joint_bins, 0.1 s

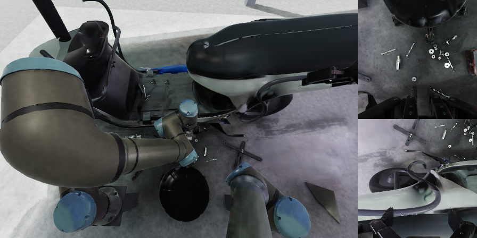R joints 44 -126 110 -95 -71 -40, 375 -415 792, 47 0 -88, 1 100 1, 88. L joints 30 -62 119 -153 -93 -52, 375 -57 336, 2 -10 -99, 14 99 -10, 18. Camera 73 2 1131, 45 2 -89, 2 -100 -1

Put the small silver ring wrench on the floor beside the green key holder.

128 128 128 128 128 128 255 131 118 129 137 128 130 52
